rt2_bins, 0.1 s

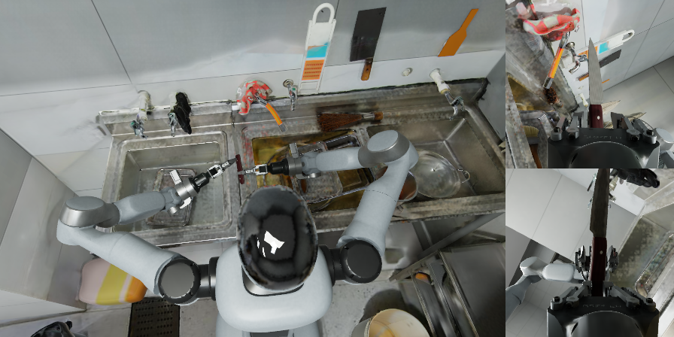R 430 57 286, -4 100 1, 46 3 -89, 17. L 477 74 310, 40 -90 19, -48 -2 88, 44. Camera -164 44 1263, 53 -4 -85, -10 -99 -2

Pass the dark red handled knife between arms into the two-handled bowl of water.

0 128 116 128 125 128 126 255 124 135 127 128 128 128 144
